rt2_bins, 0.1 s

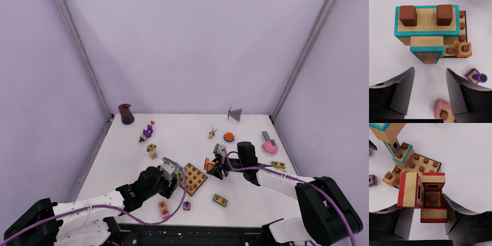R 286 -98 103, 31 87 -39, 95 -32 2, 47. L 221 88 81, 64 -57 -51, -67 -74 0, 57. Camera -126 16 825, 70 2 -71, 2 -100 -1

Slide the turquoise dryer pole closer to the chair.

0 127 128 127 130 129 131 251 129 127 128 128 128 128 88
